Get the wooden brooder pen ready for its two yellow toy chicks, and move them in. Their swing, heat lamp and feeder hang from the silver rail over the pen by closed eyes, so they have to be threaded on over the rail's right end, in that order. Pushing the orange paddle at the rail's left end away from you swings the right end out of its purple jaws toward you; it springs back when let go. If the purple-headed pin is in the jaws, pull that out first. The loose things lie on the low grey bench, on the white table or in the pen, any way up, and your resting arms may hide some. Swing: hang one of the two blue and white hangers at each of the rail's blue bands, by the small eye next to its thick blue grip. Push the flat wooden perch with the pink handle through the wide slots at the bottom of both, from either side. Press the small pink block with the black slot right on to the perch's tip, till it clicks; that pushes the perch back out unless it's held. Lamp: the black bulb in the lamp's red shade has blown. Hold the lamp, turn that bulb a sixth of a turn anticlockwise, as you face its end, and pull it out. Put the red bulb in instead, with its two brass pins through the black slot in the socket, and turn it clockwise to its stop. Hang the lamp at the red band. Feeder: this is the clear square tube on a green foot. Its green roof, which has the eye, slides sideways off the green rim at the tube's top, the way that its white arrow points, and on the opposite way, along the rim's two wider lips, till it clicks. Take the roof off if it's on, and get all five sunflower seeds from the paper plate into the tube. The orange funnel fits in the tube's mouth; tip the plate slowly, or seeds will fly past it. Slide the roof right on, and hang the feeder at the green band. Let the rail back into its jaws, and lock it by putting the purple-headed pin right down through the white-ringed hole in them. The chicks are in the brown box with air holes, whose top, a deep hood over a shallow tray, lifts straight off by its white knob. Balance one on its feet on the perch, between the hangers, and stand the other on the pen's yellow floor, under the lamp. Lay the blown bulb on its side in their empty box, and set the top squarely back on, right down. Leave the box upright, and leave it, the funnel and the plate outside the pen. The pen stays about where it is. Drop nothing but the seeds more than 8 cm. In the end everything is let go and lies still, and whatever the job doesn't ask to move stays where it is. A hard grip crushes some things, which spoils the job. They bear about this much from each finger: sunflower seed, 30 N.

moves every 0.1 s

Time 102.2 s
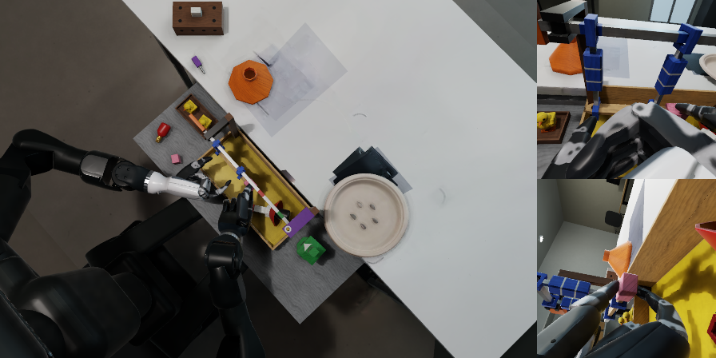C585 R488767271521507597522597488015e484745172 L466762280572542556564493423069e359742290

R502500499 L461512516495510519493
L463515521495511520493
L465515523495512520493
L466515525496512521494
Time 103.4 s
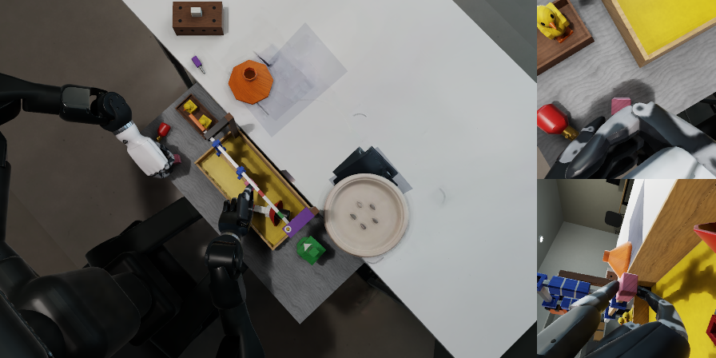C585 R488767271522507597522597488015e484745172 L431782288532595506521499402047e358710312

L502497508e502492503
L503496509503499498500
L504496509503498498500
L504496509502498498500
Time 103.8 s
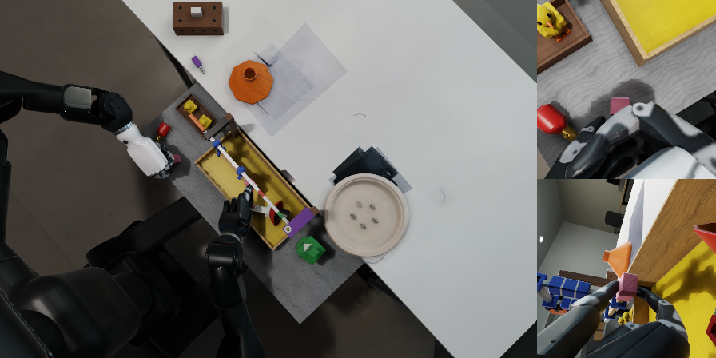C585 R488767271522507597522597488015e484745172 L432782288532595507521500402047e359709313

L502497507
L501498504
L501499503
hold
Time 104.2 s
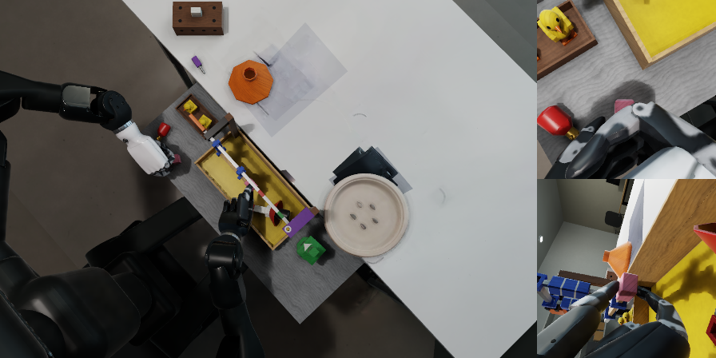C585 R488767271522507597522597488015e484745172 L432781290533594508522500402047e359709313

hold
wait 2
R499500501 L504509501500503499500
R498500502 L508517502501506499500
R499501501 L508518499500505500500
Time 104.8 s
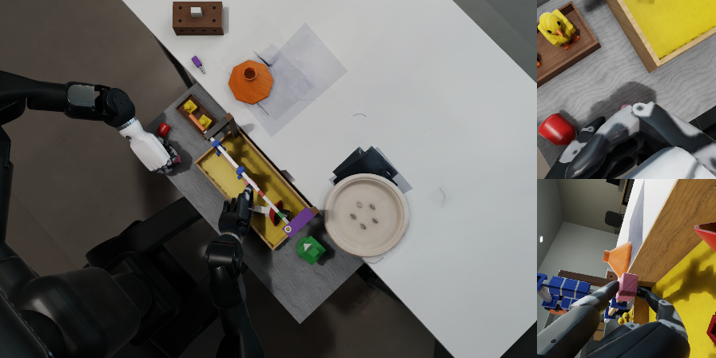C585 R488767271522507597523597488015e484745172 L434784292534594508519501402047e361710313

R499501501 L507513496e520500502
R500501501 L503508498499501500491e516494504
R499501502 L500506499501502501491
R499501502 L501503499501501501483
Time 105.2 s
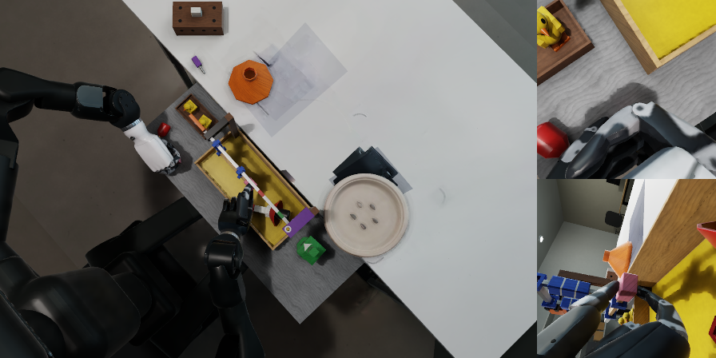C585 R488767272522507597523597488015e483745173 L435787291534594507517501401033e366709314

R499502501 L501502498500500500486
R499502501 L500501498500500500474e508493503
R499502501 L500501498499500500480e510491504
R498502501 L499501500500501501482
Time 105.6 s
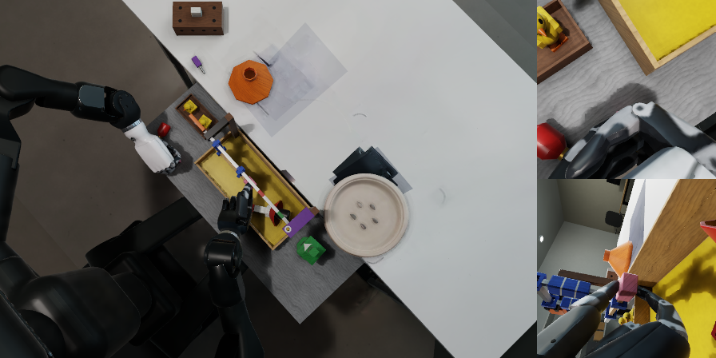C585 R487767272521507597523597488015e483745173 L435787291535594507517500402023e368708315

R498502501 L499501500501501501482
R499502501 L499501498500501501482
R500502500 L499501498
R500502500
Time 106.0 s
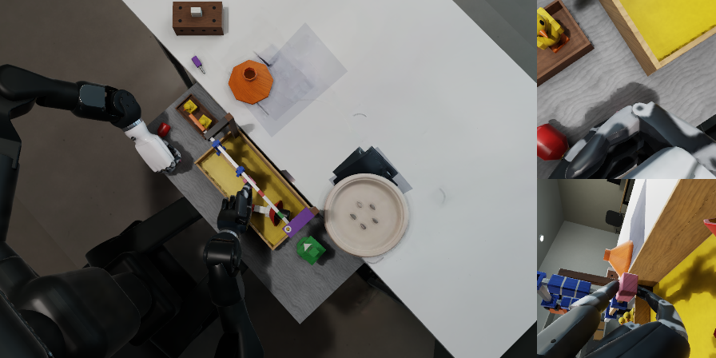C585 R487767273521507597523597488015e483745174 L435787291534594507517501401023e368707315

R500502499
R500502499
R499502500
R499502500
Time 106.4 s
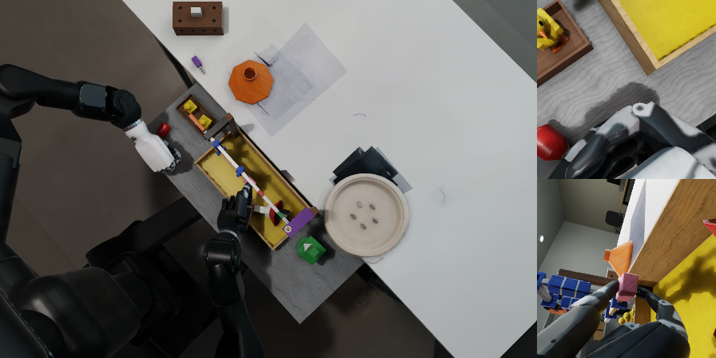C585 R487767273521507597523597488015e483745174 L435787291534594507516502401022e368707315

R500502499
R500502499
R499502500
R499502500
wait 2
L500489501
L500478502500499500490
L501474502495491501490
R499502499 L503475503491483502490e490481504
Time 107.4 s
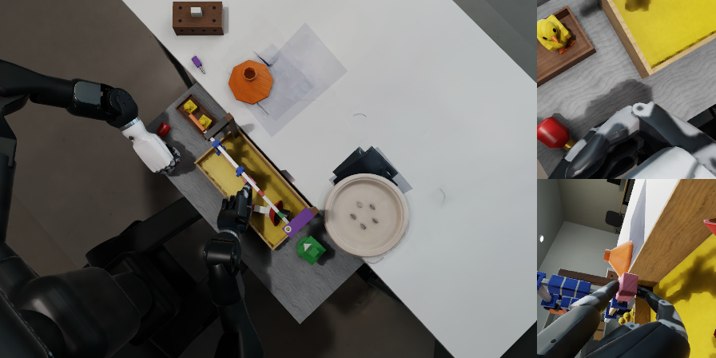C585 R487767273522507597523597488015e483745174 L436781290532595504525495403022e366704316

L503483501487477503490e489489502
L504488500484473503490
L504492499483471503490
L502495497482471504490
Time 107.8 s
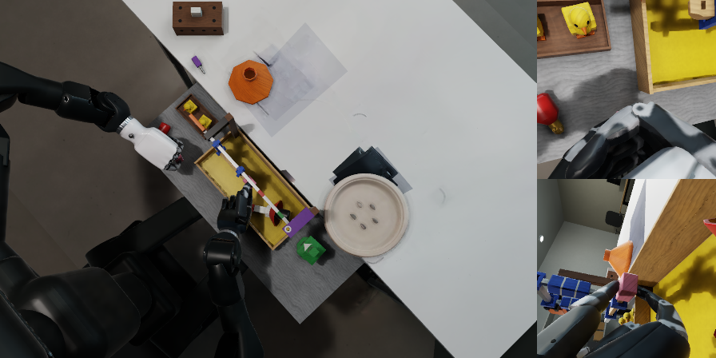C585 R487767273522507597523597488015e483745174 L439775290528596493561477424022e361702316

L502494496482472504490
L503493496482472503490
L503493495481471503490
L503493494481471504490
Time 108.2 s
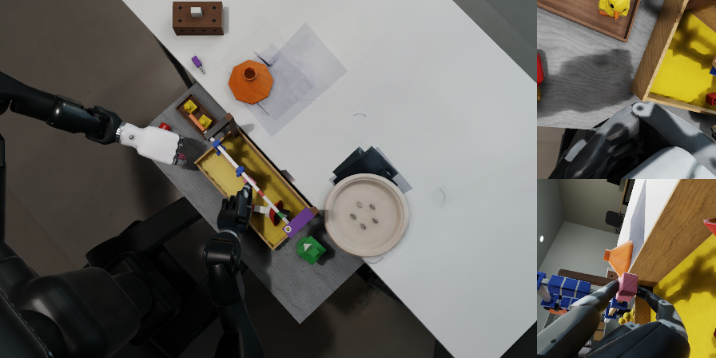C585 R487767273522507597523597488015e483745174 L441773289529593479586465464022e355706313

L503493494481472504490
L504493494481473503490
R499502499 L509493499478475502490
L513492501475477501490
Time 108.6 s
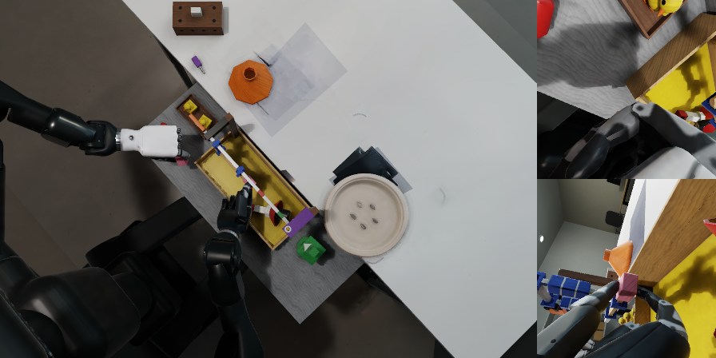C585 R487767273522507597523597488015e483745174 L444771289535586464594466511022e352711311

L519490511473480500490e496521490
L523490516471483498490e499521490
R499502500 L525491521470483497490
L524492521471484497490
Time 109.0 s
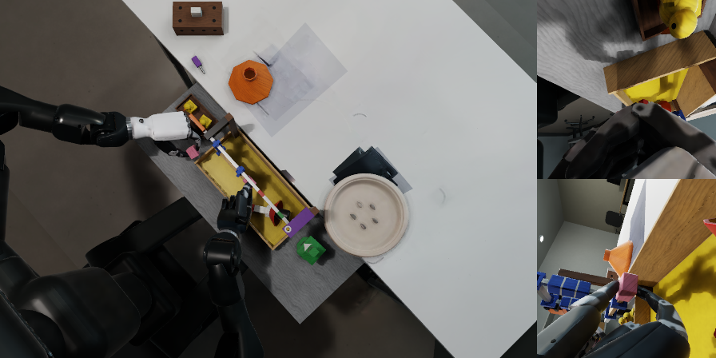C585 R487767273522507597523597488015e483745174 L452767294548565441586479546022e353718308

L522492519476487497490
L518493516481490497490
L515494513484491498490
L514494512485492498490
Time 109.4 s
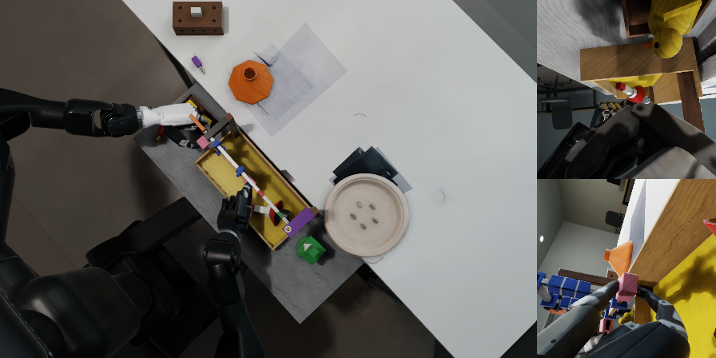C585 R487767273522507597523597488015e483745174 L458766300559545433577493563022e356722307

L512495510488494498490
L510495509491495498490
L506496505495497498490
L503497503
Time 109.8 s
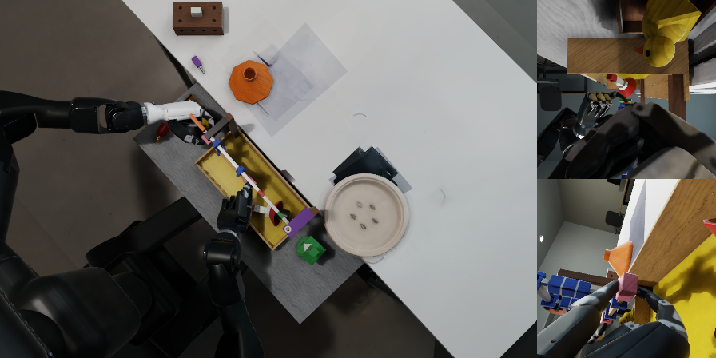C585 R487767273522507597523597488015e483745174 L461765302563537432574500568022e358724306

L501497501
L501497501
L501497502
L501497502
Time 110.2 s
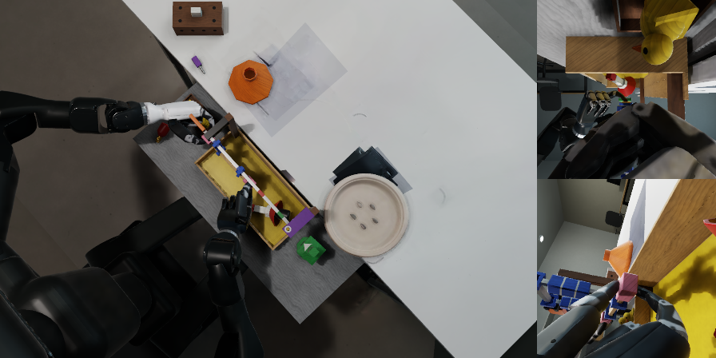C585 R487767273522507597523597488015e483745174 L461765302563537432574499568022e358724306

L500497501
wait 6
R500502499 L501501498
L502502496501500501490
L503503494
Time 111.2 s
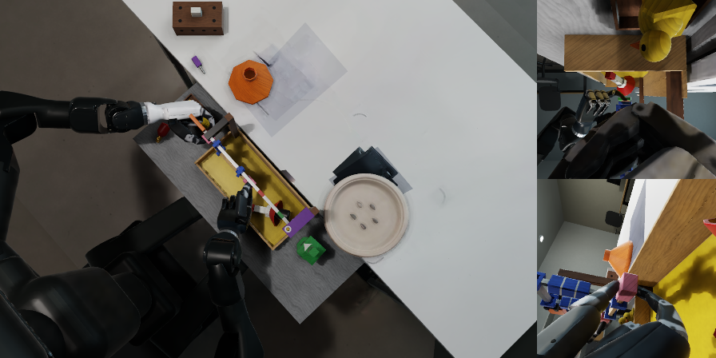C585 R487767273522507597523597488015e483745174 L461765302563537432573499568022e358724306

L505502493
L505502493
L505502494
L505502494
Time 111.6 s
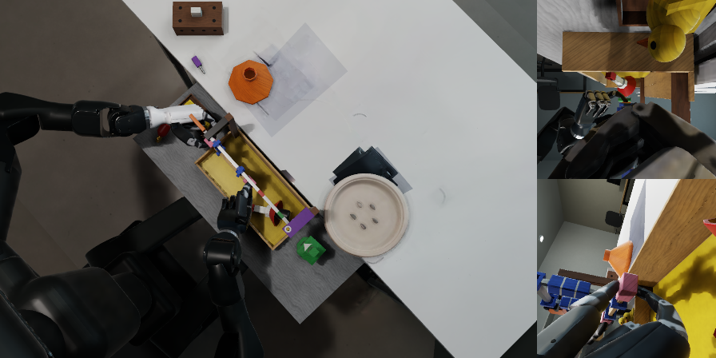C585 R487767273522507597523597488015e483745174 L463765300563537432573500568022e359725305

L506502494
L504501496
L502501498
hold
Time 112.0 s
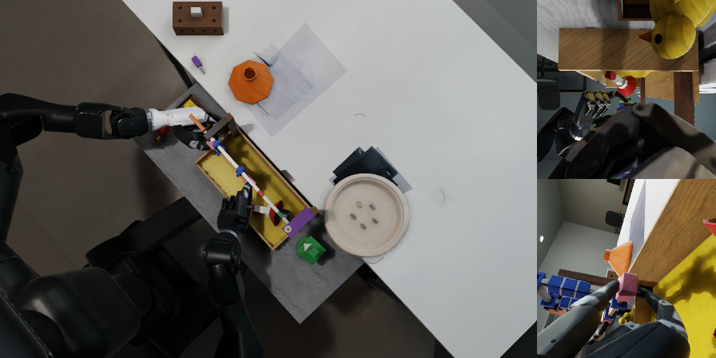C585 R487767273522507597523597488015e483745174 L464765299563537432573500568022e360726305

hold
hold
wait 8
R498502500 L501501499
R497502500 L502501497
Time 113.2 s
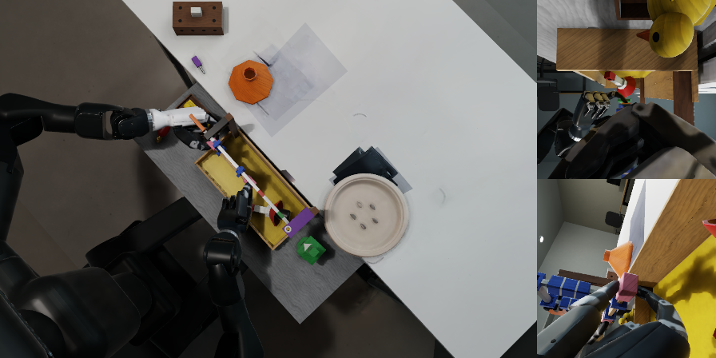C585 R487767273522507597523597488015e483745174 L464765299564537432573500568022e361726305

R497502500 L503501496
R495503501 L503501495
R494502501 L503500494
R493502502 L504500493
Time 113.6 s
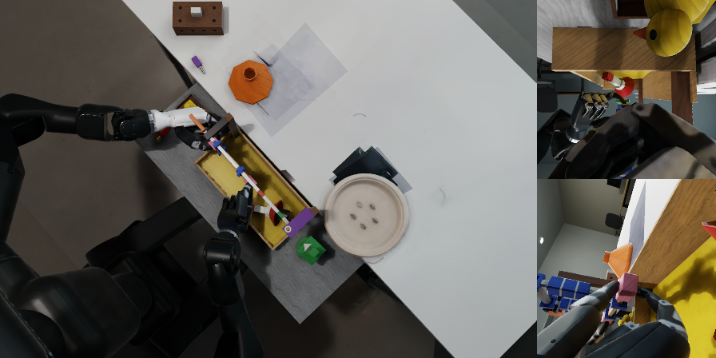C585 R488767273523507597523597488015e483745174 L465766298564538433572499569022e361726305

R492502502 L504500492
R492503501 L504500492e506496504
R493503501 L503500493e505495504
R492503501 L501500494
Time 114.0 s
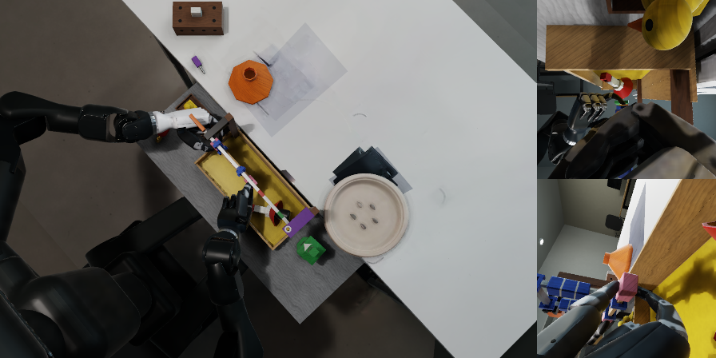C585 R488767273524507597523596488015e483745174 L467766298564539434572498569022e363725306

R491502501 L501499494
R491502501 L500500493
R491503501 L500500493
R491503501 L500501494
R491502501 L500500494
R491502501 L500500494
R491503501 L500500494
R491503501 L500500495
R491502502 L500499495
R491502502 L501499496
R490503502 L501499496
R490503502 L501499496
R490503501 L500500496
R490502502 L500500496
R490502502 L501499496
R490503501 L501499496
R490502502 L500499496
R490503502 L500499496
R490503502 L501499497
R494502499500499501508 L499501499500500500507
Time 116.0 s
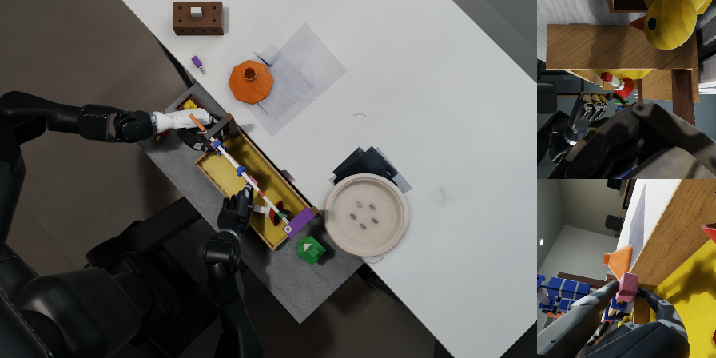C585 R488767273524507597523596488015e483745174 L467766298564538434572499569022e363725306

R498501497500500500500 L497503500
R498501497500500500514 L497503501501500500514
R499501497500500500510 L498503503501499501509
R498501498500500501515 L498503505501498501513
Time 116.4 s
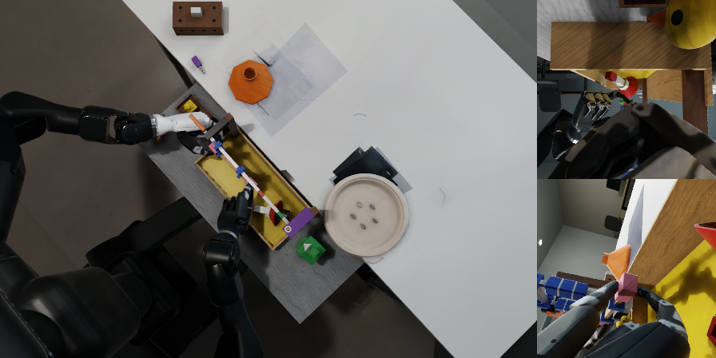C585 R488768272525507597524596487020e483745173 L466766295563537432574499567026e363725306

R499499500500500501515 L499501510502497500514
R499498501501500500509 L499501512502497500509e499495503
R500496501 L499500513502497500505e500495503
R499496502 L499500513502497501500
